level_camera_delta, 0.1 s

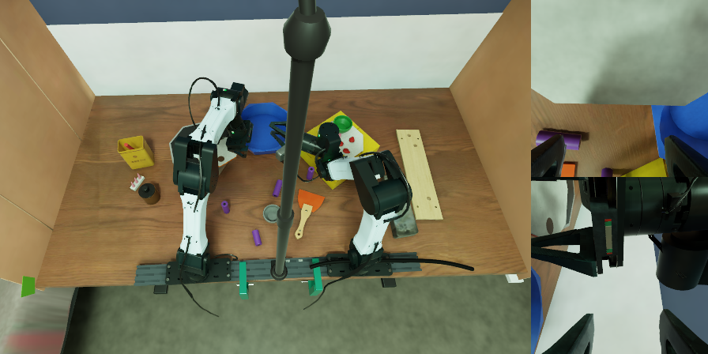R 25 778 587, -88 3 47, -2 -100 1, 39. L -75 873 584, 20 98 -3, 17 -1 99, 62. Camera 992, 0 88 47, 100 0 0

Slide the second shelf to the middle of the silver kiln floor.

R500500500500500500501 L497506499498500502499
